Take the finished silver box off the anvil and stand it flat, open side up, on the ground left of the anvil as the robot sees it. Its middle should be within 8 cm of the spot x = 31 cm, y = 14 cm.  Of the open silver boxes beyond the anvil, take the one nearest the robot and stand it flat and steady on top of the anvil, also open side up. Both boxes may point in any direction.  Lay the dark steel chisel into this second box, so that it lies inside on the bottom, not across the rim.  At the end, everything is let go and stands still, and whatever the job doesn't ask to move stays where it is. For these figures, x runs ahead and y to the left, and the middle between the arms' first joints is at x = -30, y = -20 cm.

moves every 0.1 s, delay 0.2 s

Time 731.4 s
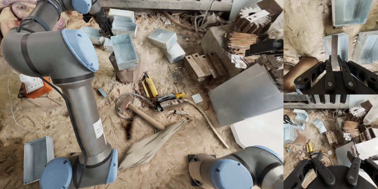C566 R594584323500587549600501499087 L451663426531595490523503597025

L515501507497491498490
L509501505498495499490
L504503501
L501503501
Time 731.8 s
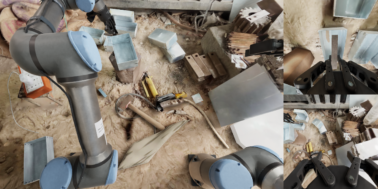C566 R594584323500587549600501499087 L458662430535593491509506599025

L501504499
L500503500
L500503500
L500503500
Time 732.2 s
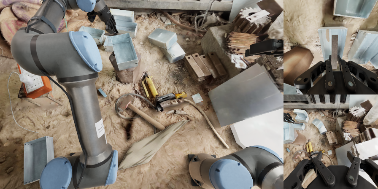C566 R594584323500587549600501499087 L458662430535593491508506600025

hold
hold
hold
L500506499
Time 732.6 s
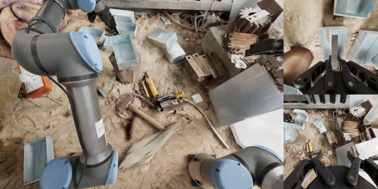C566 R594584323500587549600501499087 L458663430535593491508507599025

L500511498
L500517497
L500517497
L501518497499501499490
L501517497
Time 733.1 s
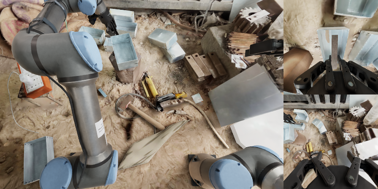C566 R594584323500587549600501499087 L458667430535593491508506600025

L500516497
L499512498
L499512498
L499511498
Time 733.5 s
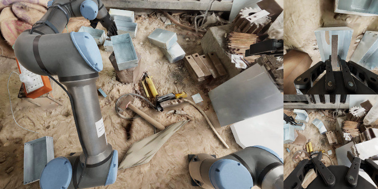C566 R594584323500587549600501499087 L459672429536593490509507599025

L499512498
L499510499
L499510499
L499509499
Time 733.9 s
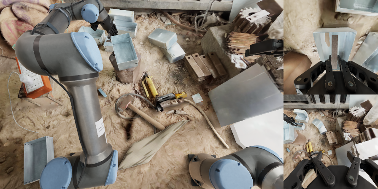C566 R594584323500587549600501499087 L459676429536593490509507599025

L499508498
L499507499
L499507499
L499506499
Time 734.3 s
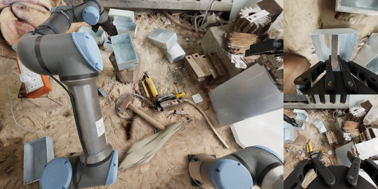C566 R594584323500587549600501499087 L459679428536593490509507599025

L499506499
L500505499
L500504500
L500504499
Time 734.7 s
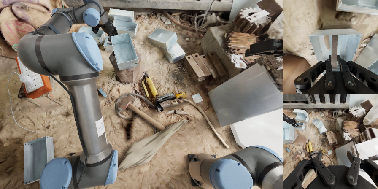C566 R594584323500587549600501499087 L459681428536593490509507599025

L499504499
L499504499
L499504499
L499504499
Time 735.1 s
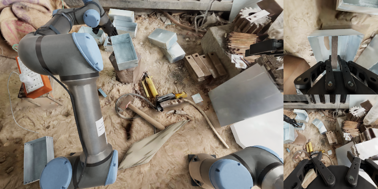C566 R594584323500587549600501499087 L459682428536593490509507599025

L500504499
L500503499
L500503499
L499504499
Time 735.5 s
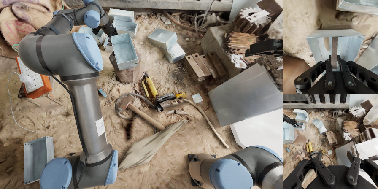C566 R594584323500587549600501499087 L458683428536593490509507599025

L499504499
L500504499
L500502499
hold
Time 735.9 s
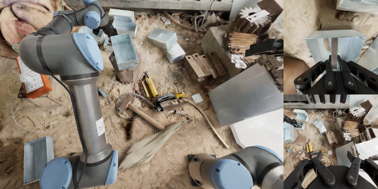C566 R594584323500587549600501499087 L458684428536593490509507599025

hold
hold
L499501499500500500514
L499500499500500500508
L499500500500500500508
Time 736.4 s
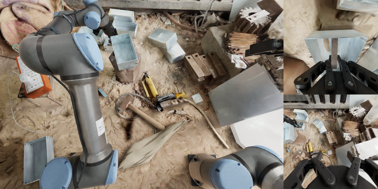C566 R594584323500587549600501499087 L458684428536593490509507599025

L500498501
L498493501
L495488501
L493483502
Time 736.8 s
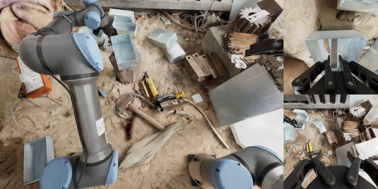C566 R594584323500587549600501499087 L458684428536593490509507599033

L493482503
L495484502
L494484502
L494483502
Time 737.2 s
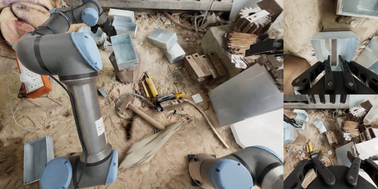C566 R594584323500587549600501499087 L456680428536593490509507599033

L493482503
L494482503
L494484502
L496490501
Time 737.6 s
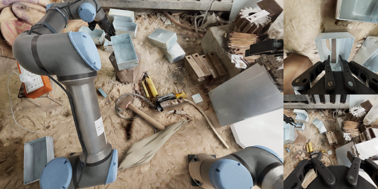C566 R594584323500587549600501499087 L455674429536593490509507599033

L498495501
L499498501
hold
hold
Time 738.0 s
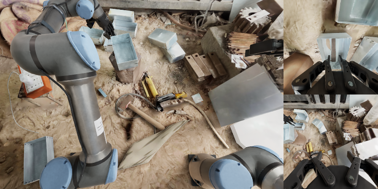C566 R594584323500587549600501499087 L453671429536593490509507599033

hold
L501484495501504501500
L505448480504512503500
L510404460507523505500
L513378442508530506500
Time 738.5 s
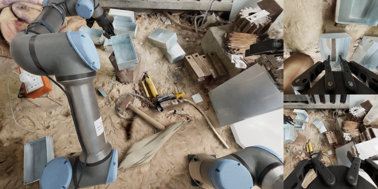C566 R594584323500587549600501499087 L453668428535593490511507599033

L512383436507530506500
L508418449505522505500
L505461474503511502500
L502491493
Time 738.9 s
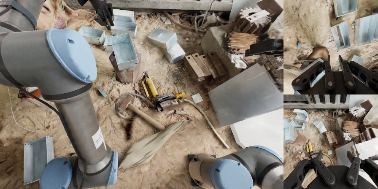C566 R594584323500587549600501499087 L457629409525596488543500590033

hold
hold
hold
L501499497501502501500
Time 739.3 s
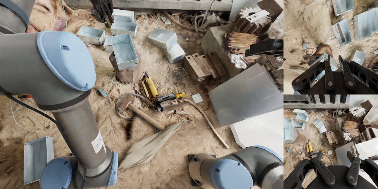C566 R594584323500587549600501499087 L458624405523597488549499587033

L505498487503509502500
L509496472506519504500
L513496458508528505500
L513496448510533507500
L512498442510536508500
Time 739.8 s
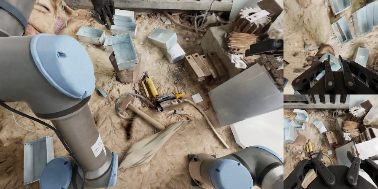C566 R594584323500587549600501499087 L460623399518598490561497579033

L510500440509536508500
L507503445507532508500
L505504455506526507500
L503503471504517505500
